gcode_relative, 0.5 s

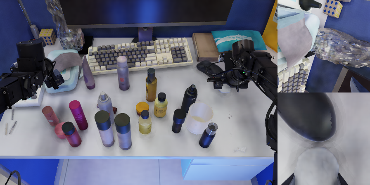R 562 -301 33, 40 1 -92, 5 -100 1, 49. L 553 333 161, 85 18 -49, 42 31 85, 87. Camera 5 -2 710, 60 3 -80, 4 -100 -1

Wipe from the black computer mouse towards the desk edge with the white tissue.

T1 G91 G1 X4.3 Y1.1 Z-14.2 A0.0 B0.1 C-0.3 S6.8
T2 G91 G1 X0.0 Y0.0 Z0.0 A0.0 B0.0 C0.0 S87.7
